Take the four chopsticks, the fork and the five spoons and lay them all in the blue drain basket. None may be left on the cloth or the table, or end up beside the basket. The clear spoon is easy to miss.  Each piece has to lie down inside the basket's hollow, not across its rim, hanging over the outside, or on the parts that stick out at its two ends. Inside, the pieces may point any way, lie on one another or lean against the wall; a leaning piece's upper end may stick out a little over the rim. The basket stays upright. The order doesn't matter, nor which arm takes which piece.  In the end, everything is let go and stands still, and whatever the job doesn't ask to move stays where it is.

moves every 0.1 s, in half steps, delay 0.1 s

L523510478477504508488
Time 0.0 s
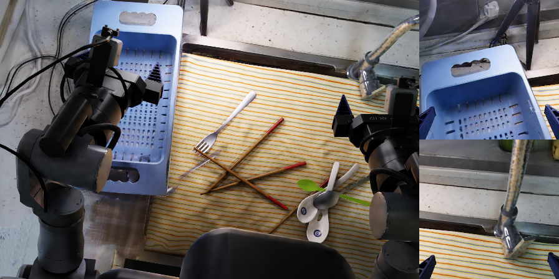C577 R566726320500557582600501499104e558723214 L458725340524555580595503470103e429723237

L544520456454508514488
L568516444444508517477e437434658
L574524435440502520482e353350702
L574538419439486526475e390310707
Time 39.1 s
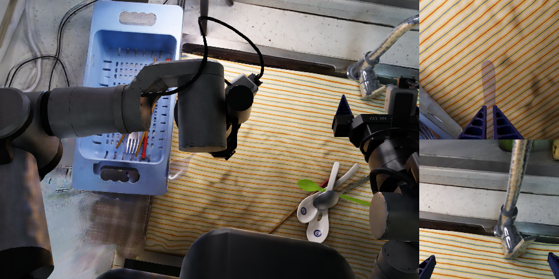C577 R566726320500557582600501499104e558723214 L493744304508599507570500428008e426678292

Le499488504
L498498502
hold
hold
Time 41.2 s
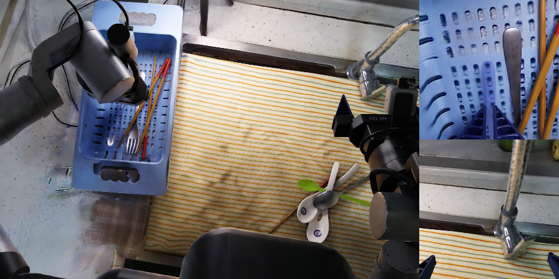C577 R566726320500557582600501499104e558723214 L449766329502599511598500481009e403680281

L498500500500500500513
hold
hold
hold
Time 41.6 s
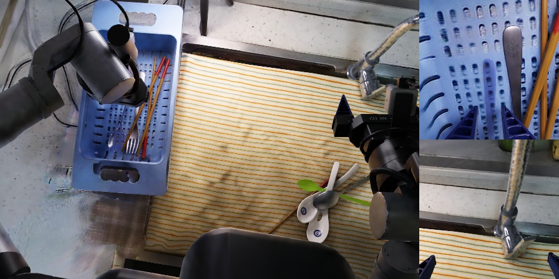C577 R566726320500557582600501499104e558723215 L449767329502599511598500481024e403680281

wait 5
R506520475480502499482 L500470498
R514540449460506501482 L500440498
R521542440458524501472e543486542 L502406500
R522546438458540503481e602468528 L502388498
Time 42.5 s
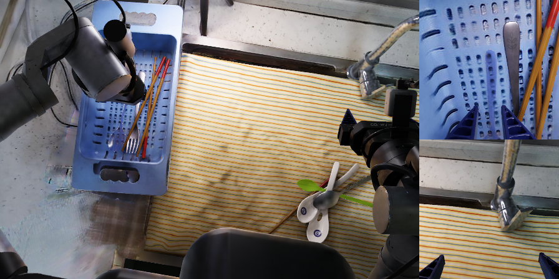C577 R568732313503571570600502494083e563721219 L448759328502599510598500481024e400677280

R515544441464546504477 L477386498506502499500
R518540446470552503486 L457394497512500498500
R519542442471562507483e668356562 L422424497518498499500
R528546437471572507489e625360569 L404450493522498496500e417446416
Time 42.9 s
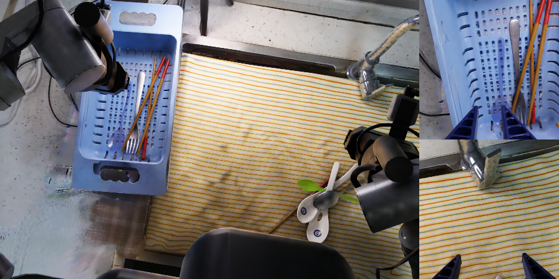C577 R569739304516585551593504465055e587709225 L442737328503599517598500482024e392664276

R536544435475580506486e583382561 L391468490522498496500e423434401
R537542439477582508491e551410550 L395474493522498496500
R528536449483578509488e526442534 L408480493518498499500
R520526462489568508492 L423486490514498500500
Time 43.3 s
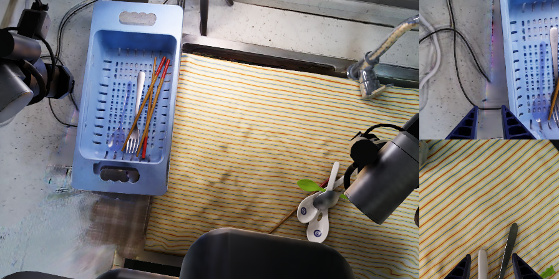C577 R573747293528593525564501423038e601691235 L421730328506594533599500483024e378649258

R509514480495534505500 L458494493506498499500
R503504495498508500500 L485502494
hold
hold
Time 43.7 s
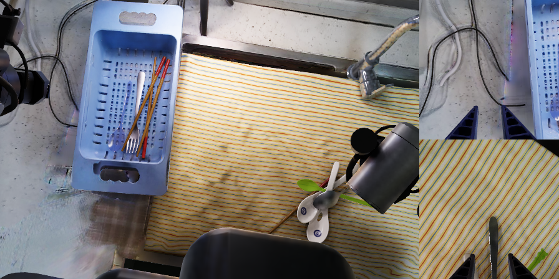C577 R575749289530594515546500411032e602689236 L413728327506593537599500484024e377638252

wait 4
R498528498
R497556494
R498562488
R501554492498502500500e506492499
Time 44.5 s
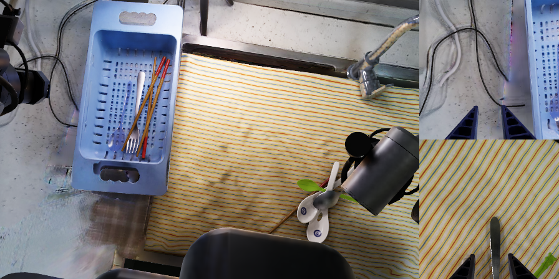C577 R574756289530594516545500411032e602691235 L413728327506593537599500484024e377638252

R502538498e509480507
R506526499
R502512500
R500504500
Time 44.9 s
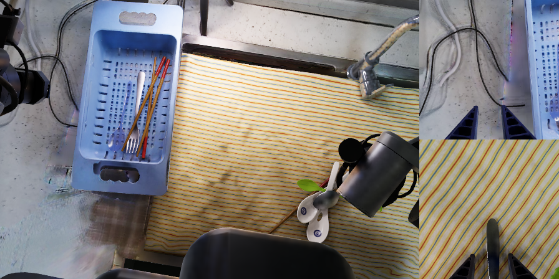C577 R574763288530594515545500411032e602690235 L413728327506593537599500484024e377638252

hold
hold
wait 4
R500502498500500500468
R500502498500500500468
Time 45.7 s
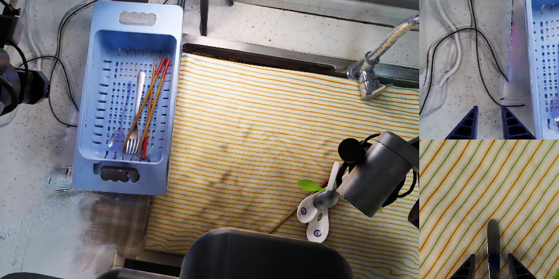C577 R574763288530594515545500410025e602690235 L413728327506593537599500484024e377638252

R501502496500500500482
R501502496500500500491
R501504496500500500491
R500504498498500500491
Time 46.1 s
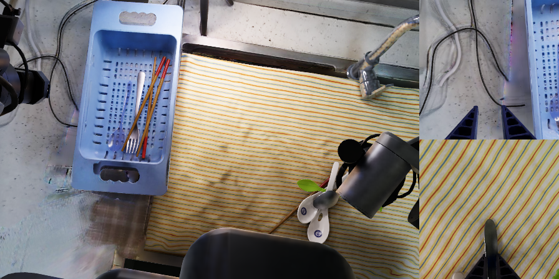C577 R574763288530594516545500410010e602690236 L413728327506593537599500484024e377638252

R500470498
R499436496
R484412513506492499491
R467412520506486499491e505450542
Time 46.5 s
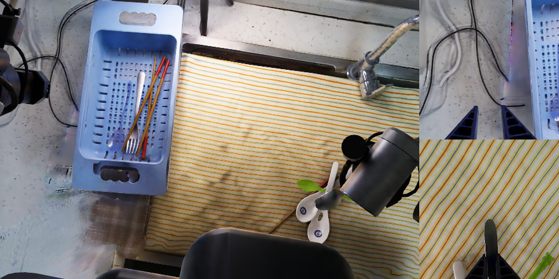C577 R574755288531594514545499411010e603687238 L413728327506593537599500484024e377638252

R445434525508480499491e493456554
R438454532510476496491
R454480516504484499491
R485492507502494500491
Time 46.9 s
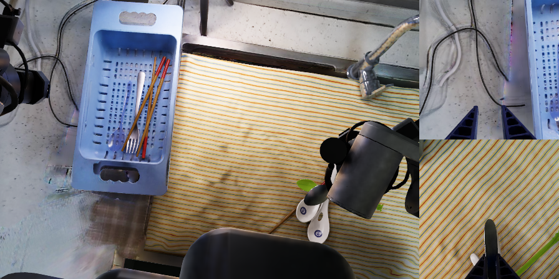C577 R563743292529593523556503417010e601681246 L413728327506593537599500484024e377638252

hold
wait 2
R464496516506486501491
R426492530510472500491
R389488540512460500491
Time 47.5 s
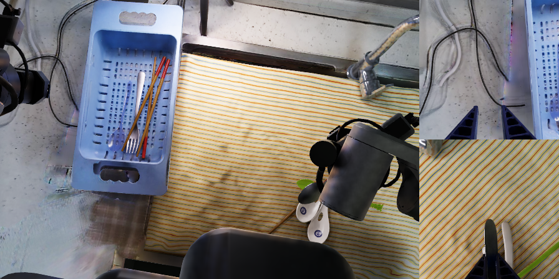C577 R558742295527592528562505422010e598681250 L413728327506593537599500484024e377638252

R378486548512456500491e442484566
R374486549512454502491e442474564
R379484550514454502491
R376486549515456504491
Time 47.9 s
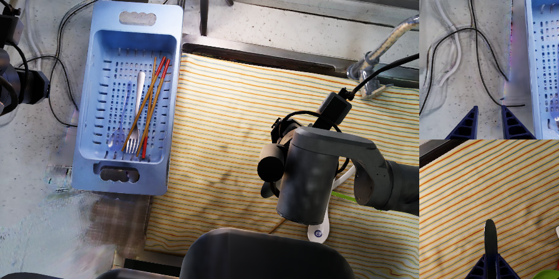C577 R533739305515589543584512446010e586680262 L413728327506593537599500484024e377638252

R376486549513456506491
R376486549511456506491e447482535
R377486551511458506491e446484531
R379486550511458508491
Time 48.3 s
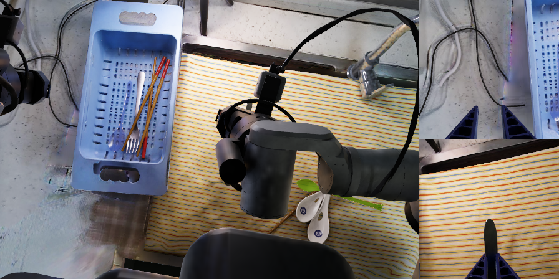C577 R506736315495585553596520478010e574678269 L413728327506593537599500484024e377638252

R379486550512458510491
R379486552510460511491
R377486551508460511491
R382502548506462511491e436516506
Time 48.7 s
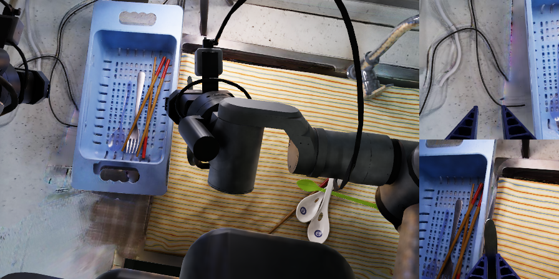C577 R480734325471579554596527512010e563677273 L413728327506593537599500484024e377638252

R386514547506464511491e431522501
R422556531501480508491
R457586521501492504491
R481598507
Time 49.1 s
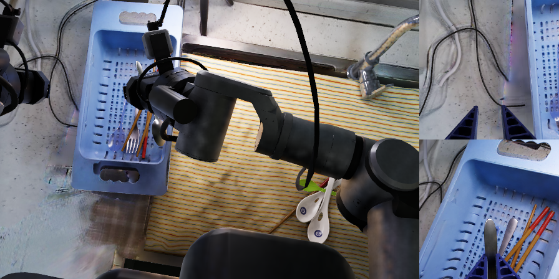C577 R459739332455574549589532533010e550681273 L413728327506593537599500484024e377638252

R488586504
R492562501
R496546501
R498522500500500500514
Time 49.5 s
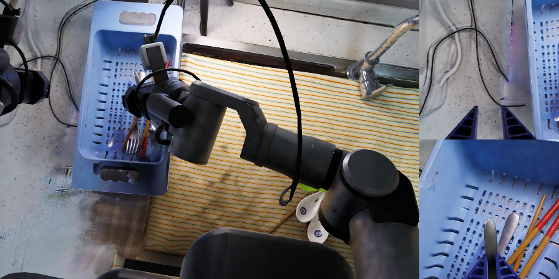C577 R456754333454575548588532534010e545687271 L413728327506593537599500484024e377638252

R502508500500500500513
R500500500500500500510e503492504
hold
hold
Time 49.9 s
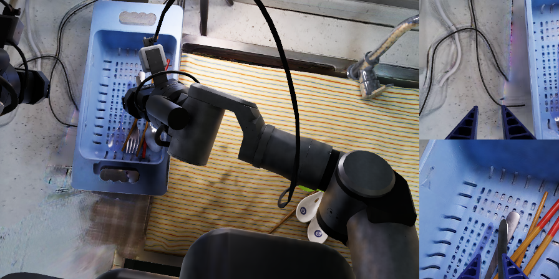C577 R456756333454575548588532534021e544688270 L413728327506593537599500484024e377638252

R504502501
hold
hold
hold
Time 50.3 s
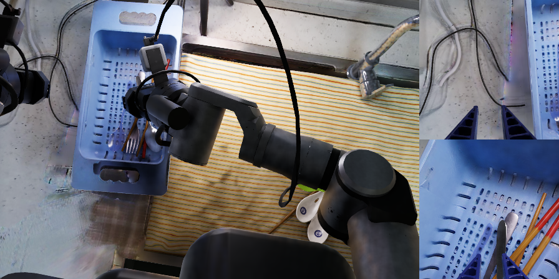C577 R456756333455575549589532534021e545687271 L413728327506593537599500484024e377638252

hold
R511466490
R519430479
R549414468495504497500
R575420453489508492500
R606454452483514485500
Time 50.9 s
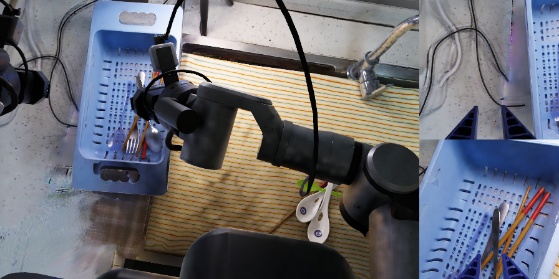C577 R465744328458578547591531529021e554682273 L413728327506593537599500484024e377638252

R614484451479514483500
R624502453475518482500
R624504453475520482500e560500482
R624504451473520484500e559508476
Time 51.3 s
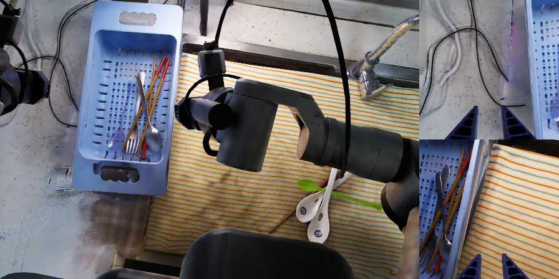C577 R490741318475589537597522513021e568677272 L413728327506593537599500484024e377638252

R623506449471522486500
R626506455472522488500
R624506453470522489500
R628506455470524491500
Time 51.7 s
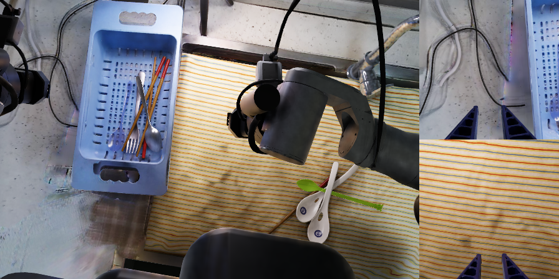C577 R516743307489597520599513494021e581677267 L413728327506593537599500484024e377638252

R626506455470526493500
R628512455470526493500
R624516455471524495500
R603526463477518496500
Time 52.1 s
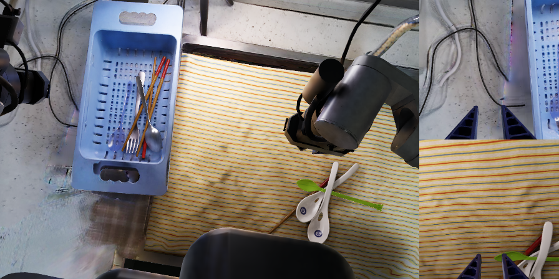C577 R542745297495600499597504475021e593674259 L413728327506593537599500484024e377638252

R584534470484514499500
R541522481492508499500
R515508495e507492495
Re500490502
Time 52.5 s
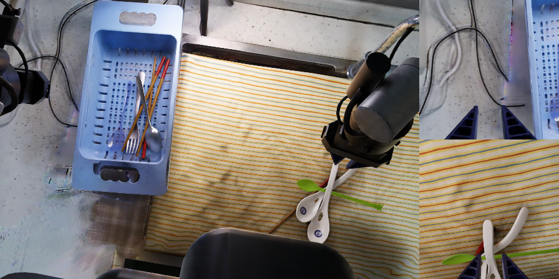C577 R556750292496599490594500466021e599674253 L413728327506593537599500484024e377638252

hold
hold
hold
R498520498513498496500
R495540495527498492500
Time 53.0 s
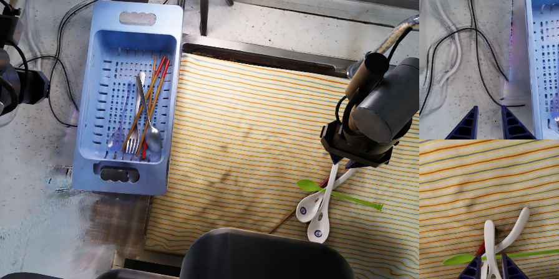C577 R556750293497600492594500466021e599673253 L413728327506593537599500484024e377638252

R491548485517496495500
R494542489506496499500
R497532496
R497524496
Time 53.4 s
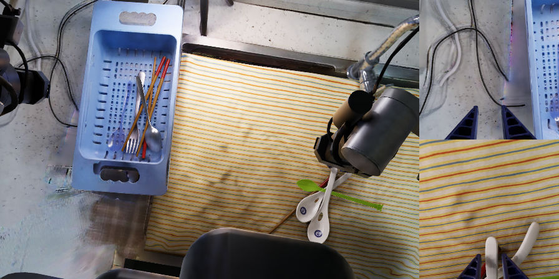C577 R555758292501600503595500468021e601676249 L413728327506593537599500484024e377638252

R500512498
R500504500
hold
hold
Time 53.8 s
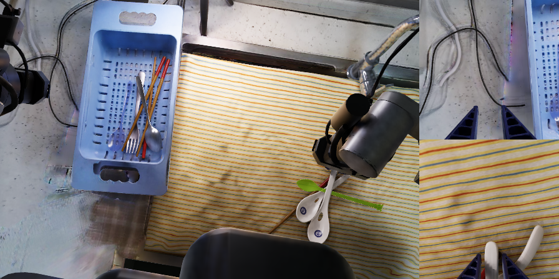C577 R555760291501600503595500468021e601677249 L413728327506593537599500484024e377638252

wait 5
R500500500500500498479
R500500500500500498479
R500500500500502500489
R500500500500502500489
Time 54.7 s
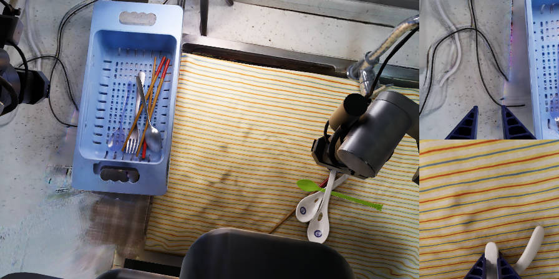C577 R555761292501600503595500468011e600677250 L413728327506593537599500484024e377638252

R500500500500500500489
R500470500
R500442500
R484422513505500503490
